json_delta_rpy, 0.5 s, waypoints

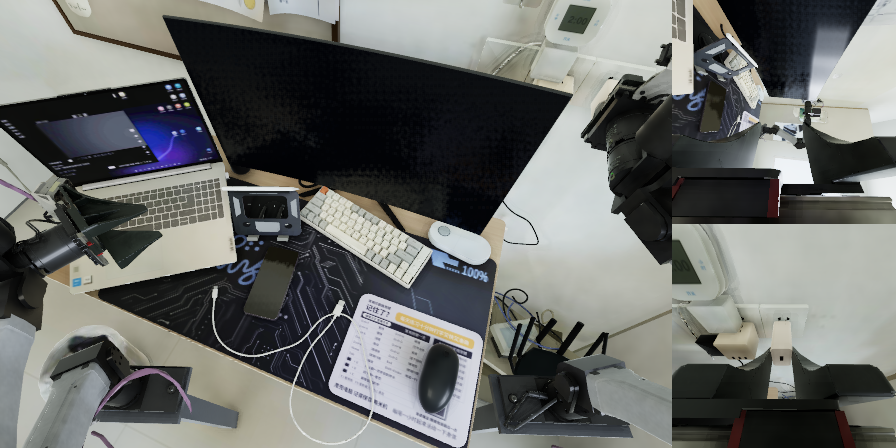R 363 -412 357, 94 -34 -2, -34 -94 0, 29. L 209 312 258, 70 -70 -10, 4 -10 99, 67. Camera -86 -6 717, 54 3 -84, 3 -100 -2

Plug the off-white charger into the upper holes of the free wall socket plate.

{"right": {"position": {"x": -1.0, "y": -1.7, "z": 3.7}, "rotation": {"roll": -0.1, "pitch": -1.1, "yaw": 0.0}, "grip": 0.00}, "left": {"position": {"x": 0.1, "y": -0.3, "z": -0.1}, "rotation": {"roll": 0.5, "pitch": -0.1, "yaw": 0.4}}}
